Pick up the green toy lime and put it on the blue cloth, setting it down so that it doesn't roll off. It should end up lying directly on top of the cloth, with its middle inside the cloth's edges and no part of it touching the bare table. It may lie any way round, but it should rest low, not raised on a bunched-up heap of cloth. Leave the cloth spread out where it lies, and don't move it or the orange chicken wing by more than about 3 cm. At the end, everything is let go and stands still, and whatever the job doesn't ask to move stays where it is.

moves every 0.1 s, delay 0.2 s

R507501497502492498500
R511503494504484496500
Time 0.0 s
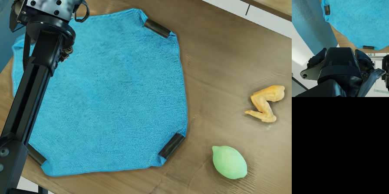C570 R465638320456590496433470568056

R521504488504482495500
R529505485504482496500
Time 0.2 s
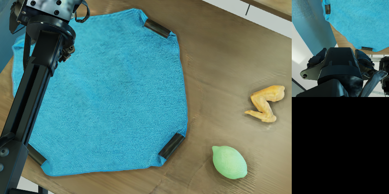C570 R466638319458591495426470560056

R533507483504484495500
R534507482504484495500
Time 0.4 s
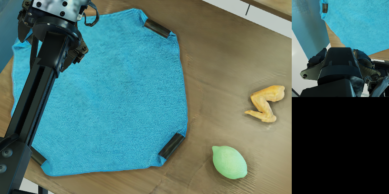C570 R474640316463593492415470544056

R522504488502490497500
R522505488502491497500
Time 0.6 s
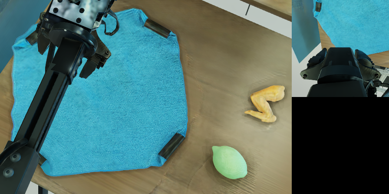C570 R480641313467594491410472534056

R526507485504485496500
R521506488502490497500
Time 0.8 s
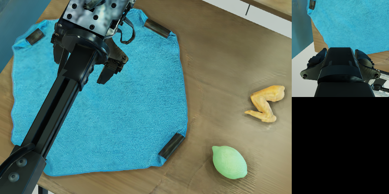C570 R484642311470595490407473525056

R522506488502490497500
R527508485504485496500
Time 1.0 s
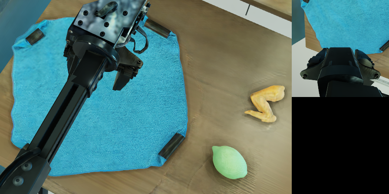C570 R488643309472595489406474520056

R520507488503491497500
R522507489503491497500
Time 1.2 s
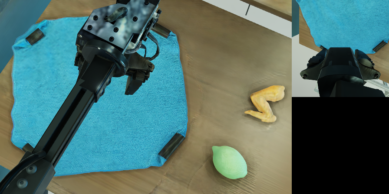C570 R494644306475596488403476507056

R527509486504485496500
R521507489503491496500
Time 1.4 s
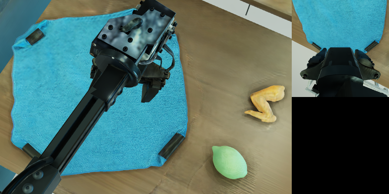C570 R499646304478597489403478496056

R521508488503491497500
R527510486504484496500
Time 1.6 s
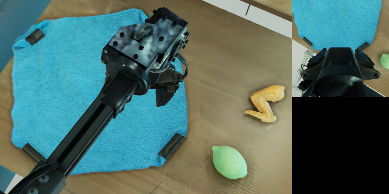C570 R503647301481598490403480489056

R521508488502490497500
R522509488502491497500
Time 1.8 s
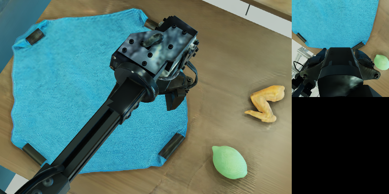C570 R509648299484598491404483478056

R526512487504485496500
R520510489502491497500
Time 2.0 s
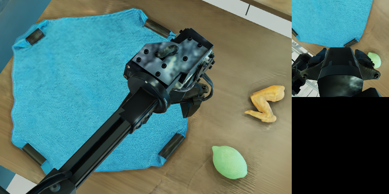C570 R513650297488599493406486468056

R520511488502491497500
R526514487503484496500
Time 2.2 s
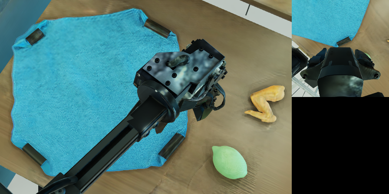C570 R517651295491599494408489462056

R521512488502490497500
R520513488502491498500
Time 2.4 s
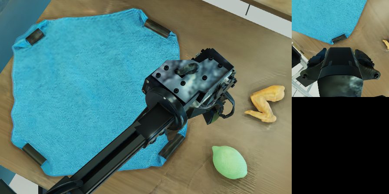C570 R522653293494600496413493452056

R521514489502487497500
R520514488501490498500
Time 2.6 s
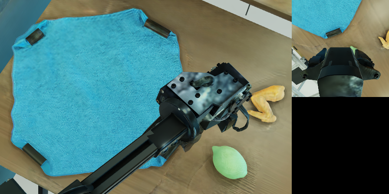C570 R527655291497600498417496444056

R516512490502491498500
R513511492502491498500
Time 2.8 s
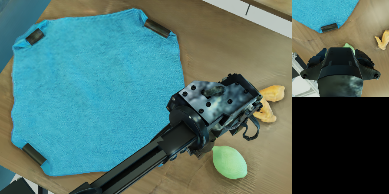C570 R531657289499600499421498438056

R510510494502492498500
R508509495501493499500
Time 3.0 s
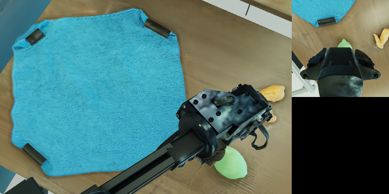C570 R533658288501600501426501433056

R505508496501495500500
R504508498
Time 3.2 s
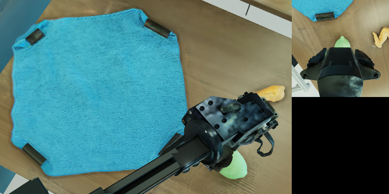C570 R535659287502600501428502430056

R504508498
R505508498
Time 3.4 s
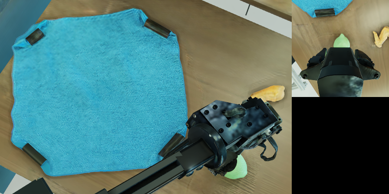C570 R536660286502600501430502429056

R505508498
R503506499
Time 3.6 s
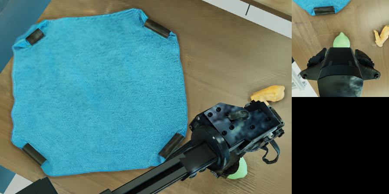C570 R537661286502600501430502429056

R501504500
R500502501
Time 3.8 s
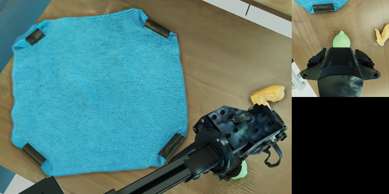C570 R537662285501600501430501429056

R500502502
R499502502
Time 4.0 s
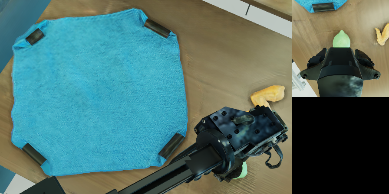C570 R538662285502600501430502429056

R500501501
R500501501
hold
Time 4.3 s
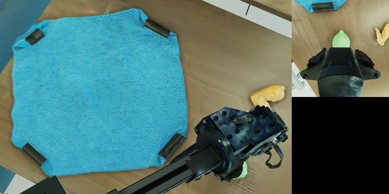C570 R538662285502600501430502429056

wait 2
R497506504
R494512507
R493517506
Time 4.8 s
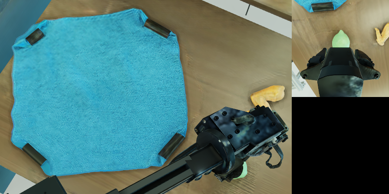C570 R538664285503600502430503429056

R495517505
R495516504
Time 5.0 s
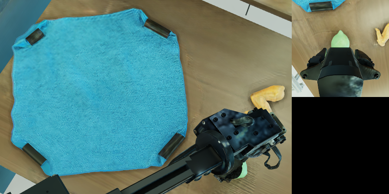C570 R538667286503600502430503429056

R496509503
R497507502
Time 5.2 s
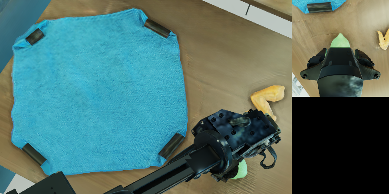C570 R537669286503600501430503429056

R497508503
R497509502
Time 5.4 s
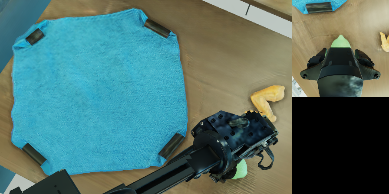C570 R537671286503600501430503428056

R497509502
R497508502
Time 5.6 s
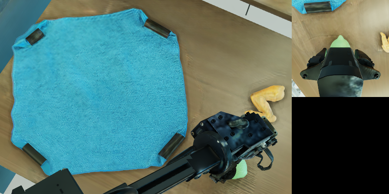C570 R537672286502600501430503428056

R497509502
R497506503
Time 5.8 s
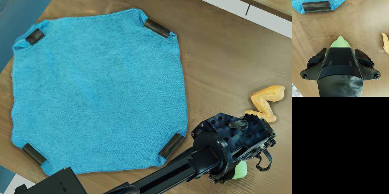C570 R537674286502600501430503428056

R497503502
R497501502
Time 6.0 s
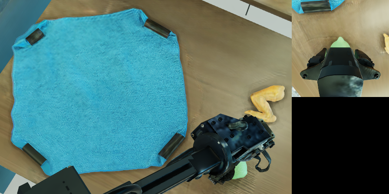C570 R537675286502600501430502428056

R497500502
R497501502
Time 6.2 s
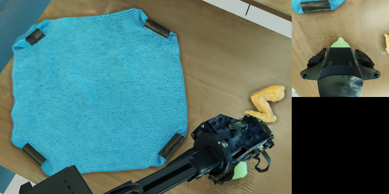C570 R537675286502600501430502428056

R498501502
R498500502
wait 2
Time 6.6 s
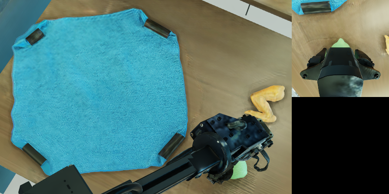C570 R537675287502600501430502428056

hold
hold
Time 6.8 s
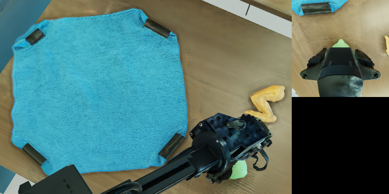C570 R537675287502600501430502428056

R500500500500500499460
R500500500500500499460
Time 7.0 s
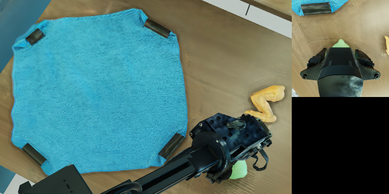C570 R537675287502600501430502428056

R500499500500500500460
R500499500500500500460
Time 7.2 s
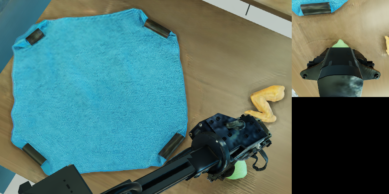C570 R537675287502600501430502429041

R500499500500500499460
R500499500500500500460
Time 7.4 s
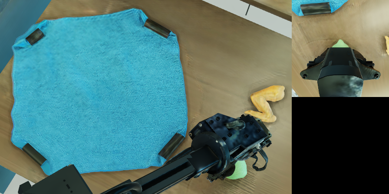C570 R537675287502600501430502429041

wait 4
R498493502
R496485504
R486479512
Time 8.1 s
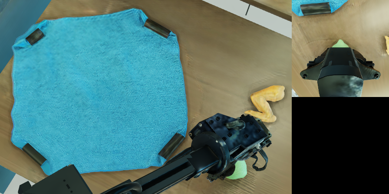C570 R536675287502600501430502429041

R477476519
R472481524
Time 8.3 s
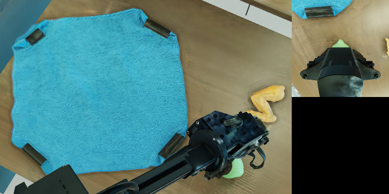C570 R532671289501600500429501430041

R472486525
R478492519
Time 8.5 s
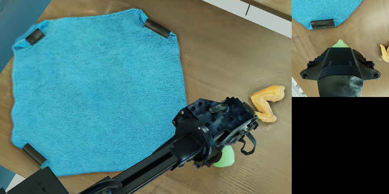C570 R527667295502600502429503430041

R476496518
R473498520
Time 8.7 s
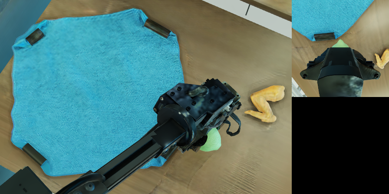C570 R524666298502600502429503429041

R476498518
R475502518
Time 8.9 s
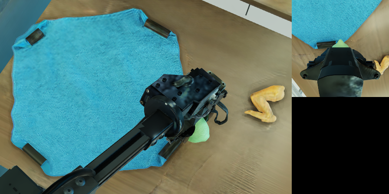C570 R517666302502600502429503430041

R475505518
R477505517
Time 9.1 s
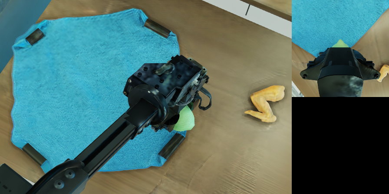C570 R513667306501600502429502430041

R483508514
R488510510
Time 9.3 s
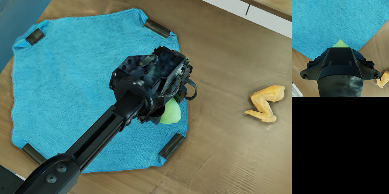C570 R508667309501600503429503429041

R490511507
R492509506
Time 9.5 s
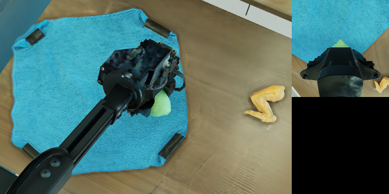C570 R506668311501600503429503429041

R494508505
R497508503
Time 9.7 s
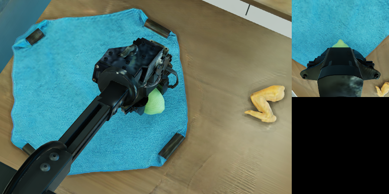C570 R504670312501600503429503429041

R499508501
R500509500
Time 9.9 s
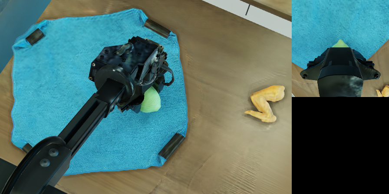C570 R503671313501600503430503429041

R499509501
R499507501
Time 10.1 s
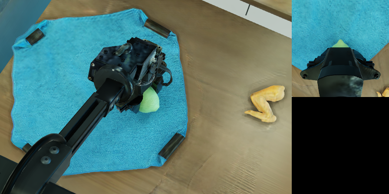C570 R503672313501600503430503429041

R500504501
R501503500
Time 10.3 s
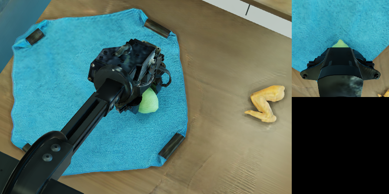C570 R502674313501600503430503429041

R502502500
R502501499
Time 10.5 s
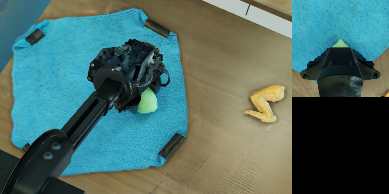C570 R502674313501600503430502429041

R502501499
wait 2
R501501500499500499516
R501501500499500499516
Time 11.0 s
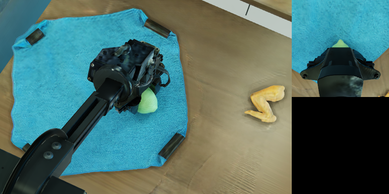C570 R502674313501600502430503429041

R500500500500500500514
hold
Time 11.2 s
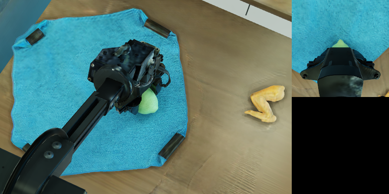C570 R503675313502600502429502429054

hold
hold
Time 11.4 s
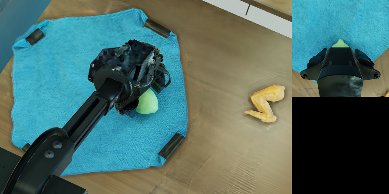C570 R503675313502600502429502429055

hold
R500485500
R500470499
R498461496
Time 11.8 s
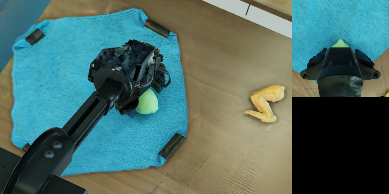C570 R502673312501600499429500429055

R498454494
R498470496
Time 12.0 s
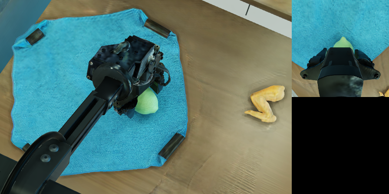C570 R502666311500600499429500429055

R500487500
R500497500
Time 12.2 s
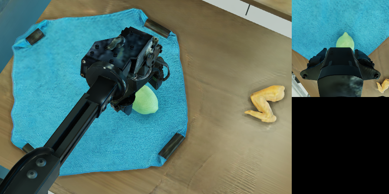C570 R502661311501600501429502429055

R500498500
R500498501
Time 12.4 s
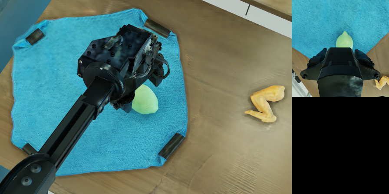C570 R502661310501600501429502429055

R500498500
R500498500
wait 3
